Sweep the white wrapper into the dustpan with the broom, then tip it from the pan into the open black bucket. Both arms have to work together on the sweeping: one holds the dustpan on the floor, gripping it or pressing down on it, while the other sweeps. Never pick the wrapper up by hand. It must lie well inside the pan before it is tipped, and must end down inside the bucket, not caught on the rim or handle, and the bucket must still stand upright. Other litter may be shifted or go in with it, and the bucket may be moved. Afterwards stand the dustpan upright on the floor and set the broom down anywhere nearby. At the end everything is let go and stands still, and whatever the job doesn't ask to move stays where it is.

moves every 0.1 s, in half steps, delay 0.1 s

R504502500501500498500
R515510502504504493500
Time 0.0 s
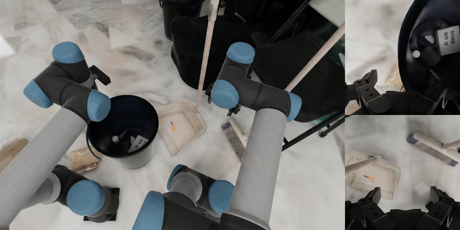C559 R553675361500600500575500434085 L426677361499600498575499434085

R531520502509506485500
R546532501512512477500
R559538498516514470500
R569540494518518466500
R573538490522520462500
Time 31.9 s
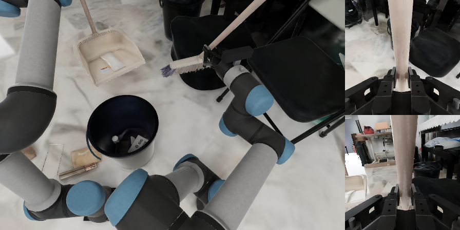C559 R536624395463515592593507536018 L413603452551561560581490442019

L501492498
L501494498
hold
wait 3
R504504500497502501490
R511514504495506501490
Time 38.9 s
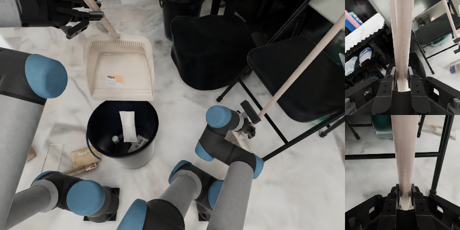C559 R591693351568569524535497406018 L456575368577533554529557423019

L501488487510500499490
hold
L501496498
L500496496
L500496496
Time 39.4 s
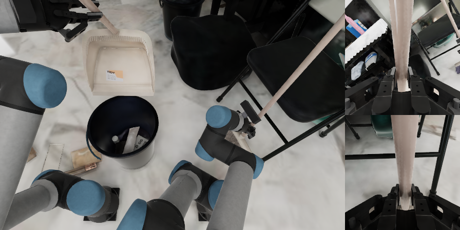C559 R591693351568569524535497406018 L456574367578531555529560426019

hold
hold
hold
L502498524
L506494587496496500490
L507496665492492498490
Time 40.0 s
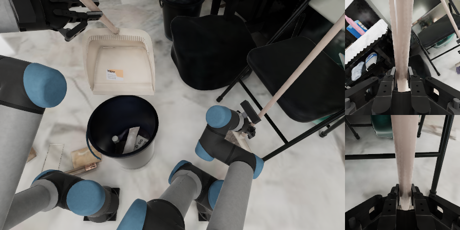C559 R591693351568569524535497406018 L457573371577530555530560426018

L503506718489488498490
L494522715489490498490
L492526658494492499490
L494516578
L497504521
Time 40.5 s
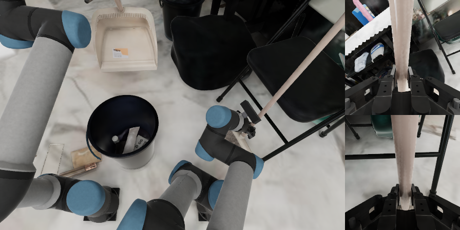C559 R591693351568569524535497406018 L457576410574533559536555424019

hold
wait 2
L497538528493498500490
L488644595473496498490
L472784662451492497490
L474732626460492497490
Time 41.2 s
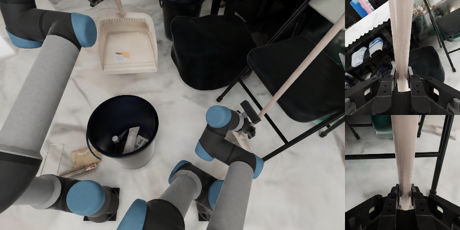C559 R591693351568569524535497406018 L454598424573540555538544419019

L458784614454490496490
L443820589449488493490
L448790576453490493490
L455734534462490494490
L468656511474492496490
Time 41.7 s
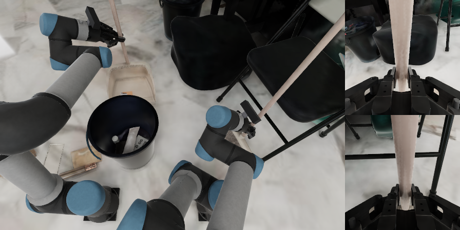C559 R591693351568569524535497406018 L445655442571554545545515412019

L472634509479494497490
L493534500494498499490
hold
hold
hold
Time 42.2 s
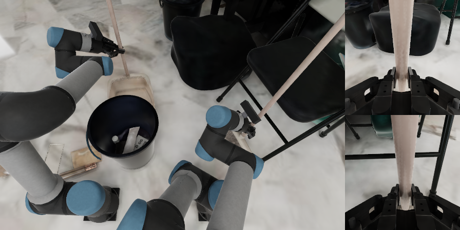C559 R591693351568569524535497406018 L441672444571557542548506412019

hold
R510508503 L501506498
R519514507 L500510500
R527520509 L500512500
R525522508499500502490 L500514500
R516516505 L501510498
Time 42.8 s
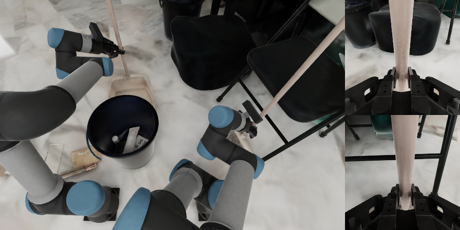C559 R595696352568569524535498406018 L441673444571557542548506412019

R512514503 L500512500
R511512502 L500512500
R511514502 L500514500
R504514500 L501510498
R501510498 L500508500
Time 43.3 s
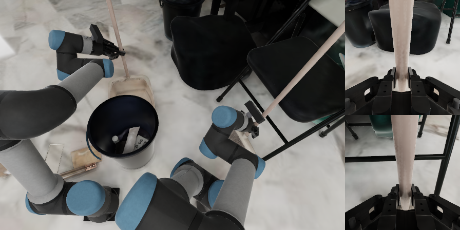C559 R597698353568569524535498406018 L441675444571557542548506412019

R499506497 L500504500
R499504497499500502533 L500504500500500500533
R501504498499500502533 L500502500500500500533
R501504498500502500533 L500502500500500500533
R501502498500502500524 L500502500500500500523
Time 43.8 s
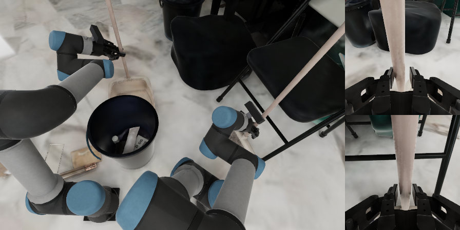C559 R597698353568570524535498406038 L441676444571557542548506412040

R499502497500500500513 L500502500500500500511
hold
hold
hold
hold
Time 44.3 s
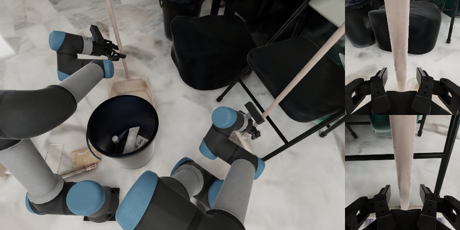C559 R597699353568570524535498406051 L441676444571556543548506412051

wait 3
R484486495500500500517 L485488491500500500517
R467474490500500500517 L469474482500500500517
R438452479500500500534 L443452466500500500533
R422440475500500500522 L429438456500500500521
R416432473500500500517 L424432452500500500517
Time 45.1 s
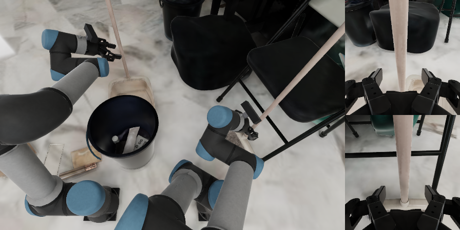C559 R590694350567570523535497406073 L435671440571557542548505412074

R422436475503500499506 L428432457502500501505
R454460484 L457456475
R481482493 L481474489
L500492500
L500492500
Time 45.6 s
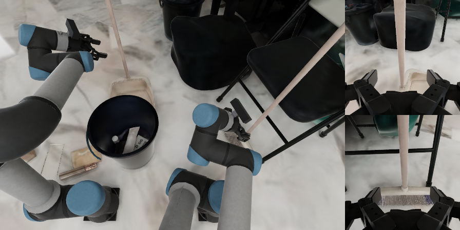C559 R578684346568570524535498406085 L424662433571557542548505412085

L500492500
L500494500
hold
hold
hold
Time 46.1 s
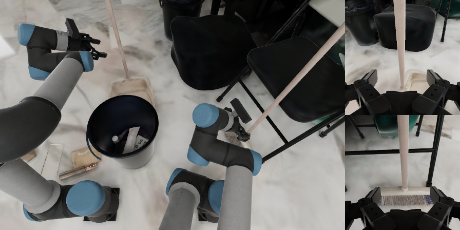C559 R578684346568570524535498406085 L424662433571557542548506412085

hold
hold
hold
hold
hold
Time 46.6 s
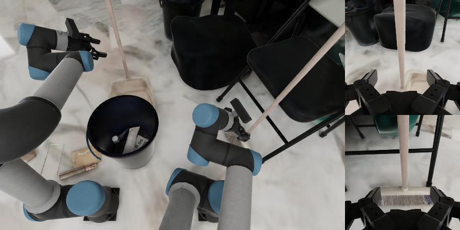C559 R578684346568570524535498406085 L424662433571557542548506412085

hold
hold
hold
hold
hold
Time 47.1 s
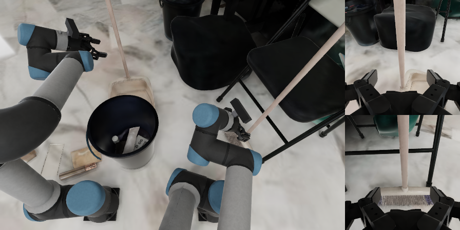C559 R578684346568570524535498406085 L424662433571557542548506412085

done
